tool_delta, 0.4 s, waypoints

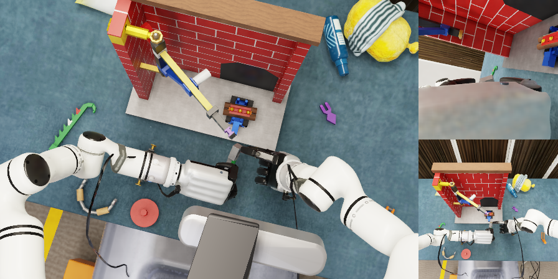R 81 1197 193, -82 21 53, 33 93 14, 36, tips -13 72 129, -12 129 135, -17 90 80, -35 89 75, -54 94 72. L 36 1247 141, 35 91 22, 82 -19 -53, 17, tips 20 75 128, 23 116 133, 24 86 78, 40 87 71, 58 93 65. Camera 1360, 0 98 18, 100 0 0

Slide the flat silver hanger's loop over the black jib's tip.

R500526472496501505507t500500500i500500500m500500500l500500500 L500500500500500500483t500500500r500500500
